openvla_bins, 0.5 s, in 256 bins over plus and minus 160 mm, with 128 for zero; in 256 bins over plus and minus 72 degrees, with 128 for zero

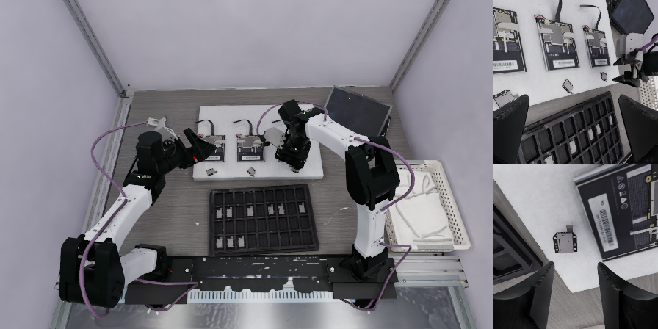R 177 -10 1039, -11 40 91, 33 -85 41, 42. L -133 -45 922, 53 -50 68, 68 -22 -70, 89. Camera 963, -2 -50 -87

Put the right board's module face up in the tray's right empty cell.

128 128 128 128 128 128 118 128 128 128 128 128 128 255
